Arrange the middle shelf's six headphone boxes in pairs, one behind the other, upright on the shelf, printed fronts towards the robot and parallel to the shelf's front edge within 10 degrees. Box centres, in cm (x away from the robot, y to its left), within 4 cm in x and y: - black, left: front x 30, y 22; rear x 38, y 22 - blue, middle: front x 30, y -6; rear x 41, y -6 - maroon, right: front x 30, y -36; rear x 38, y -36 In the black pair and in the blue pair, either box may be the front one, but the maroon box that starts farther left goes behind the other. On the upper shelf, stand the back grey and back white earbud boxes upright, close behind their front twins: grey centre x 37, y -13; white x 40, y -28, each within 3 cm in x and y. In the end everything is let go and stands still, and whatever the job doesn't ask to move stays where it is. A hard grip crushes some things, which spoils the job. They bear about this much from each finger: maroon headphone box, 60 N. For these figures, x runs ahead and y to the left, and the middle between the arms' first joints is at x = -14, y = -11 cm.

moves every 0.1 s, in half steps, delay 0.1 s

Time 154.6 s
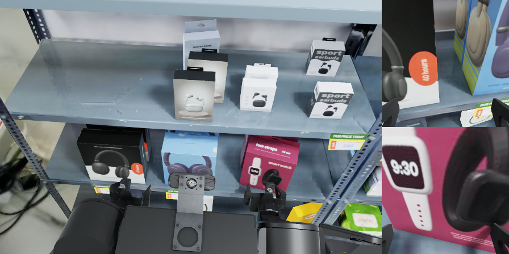C549 R567767411503526597600501497098e622717337 L455750401524527593597500476089e389734304

R516478463
R511478453
R502484444500498500500
R501478448
R503484448
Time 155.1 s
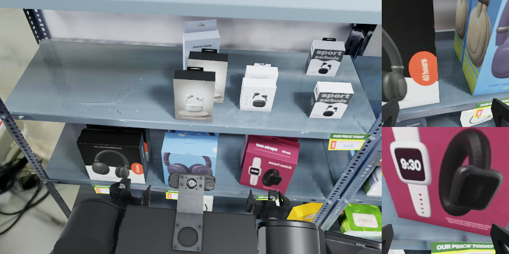C549 R568763400503523597600500497098e624717332 L455750401524527593597500476089e389734304

R502492468
R501490480502498502500
R507488482
R508492475
R507492482
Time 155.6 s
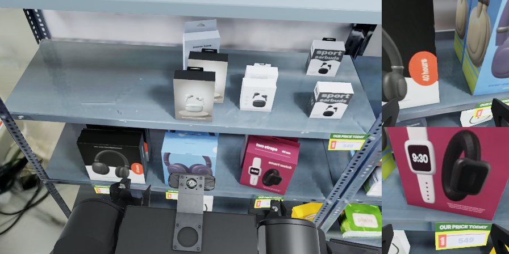C549 R567762391502524597600501498098e626716327 L455750401524527593597500476089e389734304

R503492488
R507494490
R507494490
R507492490
R507494488
